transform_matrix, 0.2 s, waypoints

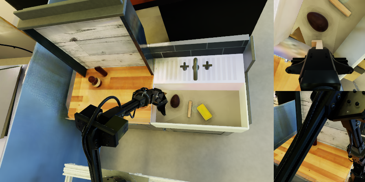R 315 -93 67, -1 0 -100, -84 -54 1, 15. Camera 161 -243 792, 27 33 -91, 14 -94 -30
matrix: 0.540 -0.842 -0.012 0.315 -0.842 -0.540 0.004 -0.093 -0.010 0.008 -1.000 0.067; gripper: 0.015

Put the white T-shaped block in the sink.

matrix: 0.520 -0.854 0.000 0.318 -0.854 -0.520 0.008 -0.097 -0.006 -0.004 -1.000 0.060; gripper: 0.000
